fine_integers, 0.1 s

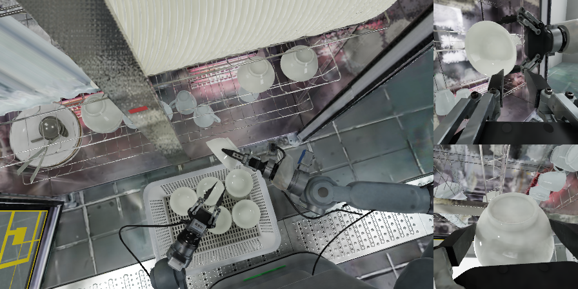R 451 19 483, 68 73 -9, 7 -18 -98, 99. L 357 65 454, 64 -75 16, -75 -65 -6, 29. Camera 296 95 1318, 21 -7 -98, -32 -95 0
45124,1899,48309,-16375,4804,-6937,9868,35674,6475,45381,15350,-7668,18644,2885

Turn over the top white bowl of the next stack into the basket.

45178,2390,48160,-15804,5138,-6535,5788,35778,6211,45768,14852,-7118,18861,2980
